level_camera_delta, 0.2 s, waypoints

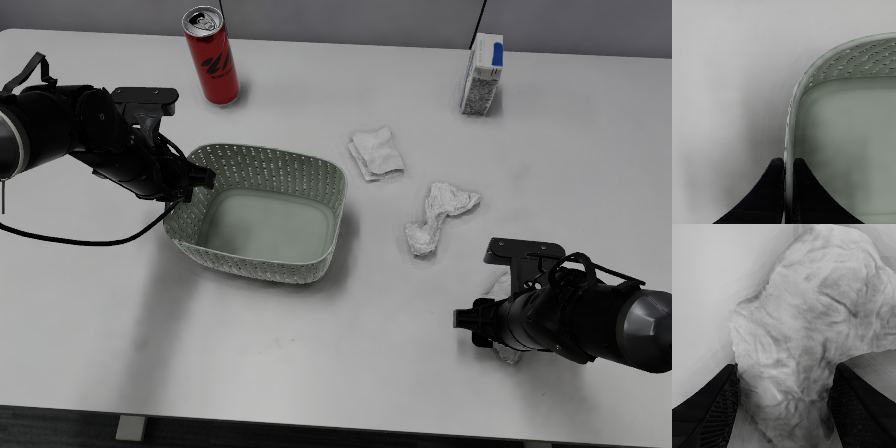R 207 665 193, 2 97 23, 100 0 -8, 46. L -195 602 350, 20 96 21, 97 -15 -20, 4. Camera 678, 0 89 45, 100 0 0

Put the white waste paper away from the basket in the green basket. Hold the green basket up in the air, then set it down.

R502502497499500500456 L499502496498499500496
